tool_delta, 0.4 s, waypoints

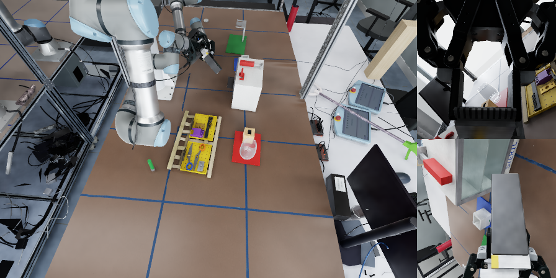R -21 734 1147, 56 57 61, -68 73 -5, 42. L 15 784 1136, 29 21 -93, -71 71 -6, 43. Camera 1014, 1 82 57, 100 -1 0

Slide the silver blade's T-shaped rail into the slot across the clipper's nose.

R499515500500500500460 L500500500500500500460
